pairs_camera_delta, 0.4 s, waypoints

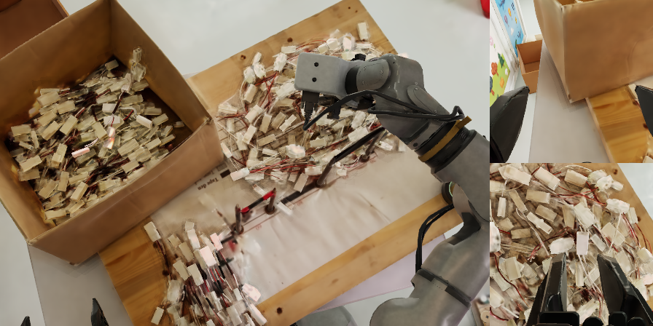R 113 -107 832, -39 -2 92, 17 -99 5, 25. L -232 195 700, -24 -79 57, 97 -25 6, 82. Camera 873, 0 -29 -96

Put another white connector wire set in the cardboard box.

R: position x=+5 y=-2 z=+2 rotation rx=+0.4 ry=-0.2 rz=+0.5 grip=+1 | L: position x=+0 y=+0 z=+0
